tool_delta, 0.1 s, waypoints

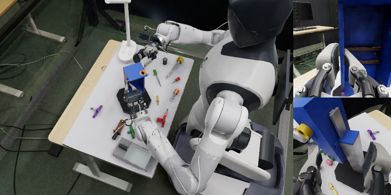R -33 996 847, -60 13 -79, -74 29 61, 70. L -90 1007 722, -38 -35 86, 92 1 40, 6. Camera 1244, 0 84 54, 100 0 0

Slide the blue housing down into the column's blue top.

R500500500500499500499 L481500493500500500494
